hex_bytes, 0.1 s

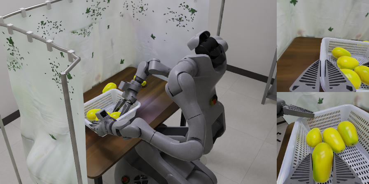R -128 1186 1476, -52 69 -51, -56 18 81, 66. L -255 1132 1334, -58 48 66, 69 -13 71, 14. Camera 1235, 0 56 83, 100 0 0

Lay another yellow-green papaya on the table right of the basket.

800800800800800800836800800800800800800F09
